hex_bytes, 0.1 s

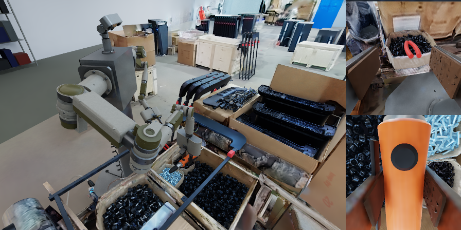R 78 732 624, -2 99 -12, -67 8 74, 36. L -107 804 1009, 52 46 -72, -80 -3 -60, 60. Camera 1002, 0 56 83, 100 0 0

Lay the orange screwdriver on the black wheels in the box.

7B778998885C7B97CEFFF8008008008008008004FC
